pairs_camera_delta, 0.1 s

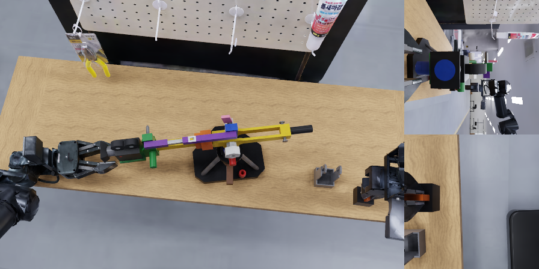R 396 138 966, 0 36 93, -99 -14 5, 8. L -219 53 980, 100 -9 -2, 7 93 -35, 33. Camera 1164, 0 -36 -93

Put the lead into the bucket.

R: position x=-11 y=+14 z=-5 rotation rx=+0.0 ry=-3.4 rz=-8.9 grip=-8 | L: position x=+0 y=+0 z=+0 grip=+1
